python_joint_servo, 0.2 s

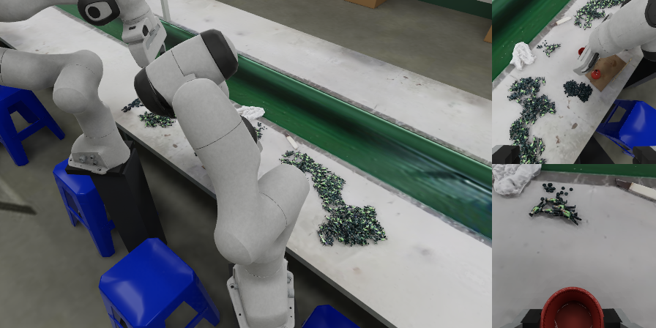R joints 45 38 -41 -142 -13 189 114, 341 12 53, 44 7 -89, 13 -99 -1, 37. L joints 9 -74 12 -170 9 111 57, 212 237 376, 17 -20 -97, -80 -60 -1, 78. Camera -339 -629 941, 51 46 -73, 67 -74 -1
right.servo_j([0.788, 0.659, -0.715, -2.479, -0.234, 3.296, 1.991])
right.gripper.move(0.037)
left.servo_j([0.160, -1.289, 0.217, -2.965, 0.165, 1.940, 1.002])
left.gripper.move(0.078)

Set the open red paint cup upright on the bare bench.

right.servo_j([0.896, 0.814, -0.787, -2.425, -0.159, 3.360, 2.051])
right.gripper.move(0.026)
